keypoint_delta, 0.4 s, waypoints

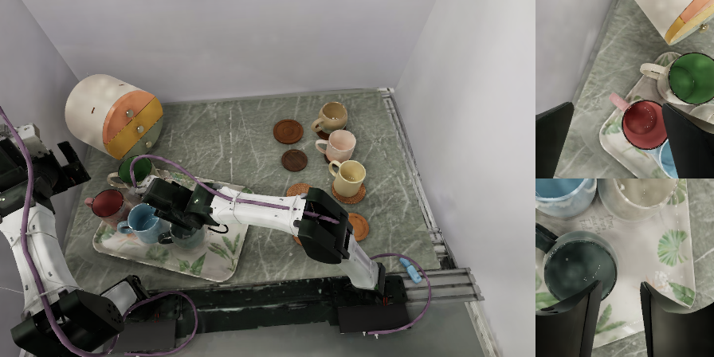R -232 772 350, -46 76 46, 43 -26 86, 39. L -522 651 389, -35 59 73, 90 0 43, 91. Camera 909, -2 87 50, 100 2 0

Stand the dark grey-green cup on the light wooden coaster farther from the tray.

R495524504498501496499496504 L500500500504501502496500498
